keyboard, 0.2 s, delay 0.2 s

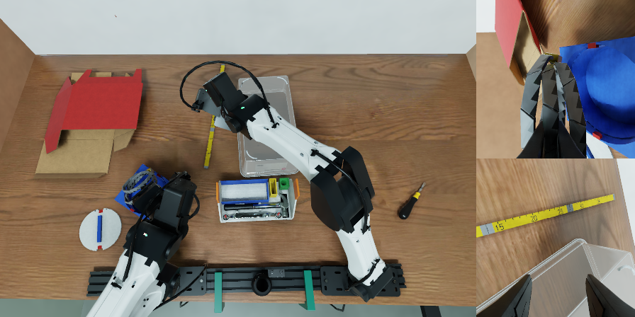R -45 698 440, -18 77 61, 33 -53 78, 40. L -245 679 186, -57 55 62, 39 84 -38, 9. Camera 820, -2 93 37, 100 2 0

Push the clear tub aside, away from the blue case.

L> x9
